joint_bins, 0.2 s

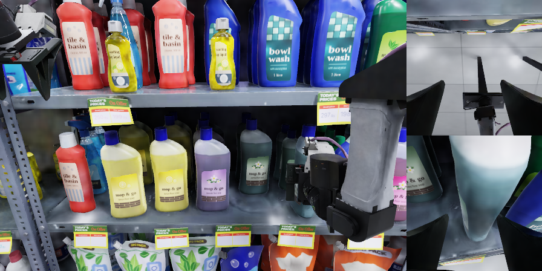R joints 23 121 25 84 32 4, 399 -256 -273, 97 -17 -17, -16 -99 5, 76. L joints 12 85 111 -88 5 11, 270 378 25, 48 2 -88, 0 -100 -2, 87. Camera -143 5 76, 94 5 -33, 4 -100 -2

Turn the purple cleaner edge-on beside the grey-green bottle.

137 116 114 126 128 131 254 128 128 128 128 128 128 255
